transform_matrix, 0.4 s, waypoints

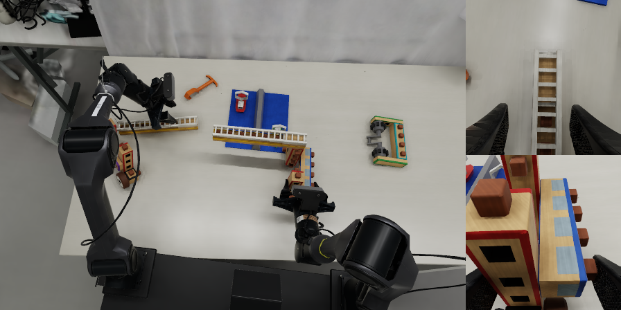R 266 -143 75, 87 2 -48, 2 -100 -1, 74. L 454 263 84, 12 -48 -87, -98 -20 -3, 51. Camera -38 35 950, 39 3 -92, 11 -99 2
right matrix: 0.484 0.017 0.875 0.266 -0.004 -1.000 0.022 -0.143 0.875 -0.014 -0.484 0.075; gripper: 0.074
left matrix: 0.159 -0.980 0.121 0.454 -0.857 -0.198 -0.477 0.263 0.491 -0.028 -0.871 0.084; gripper: 0.051

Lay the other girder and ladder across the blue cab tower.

right matrix: 0.484 0.017 0.875 0.266 -0.005 -1.000 0.022 -0.143 0.875 -0.015 -0.484 0.075; gripper: 0.034
left matrix: 0.173 -0.980 0.099 0.450 -0.848 -0.200 -0.492 0.260 0.501 0.001 -0.865 0.075
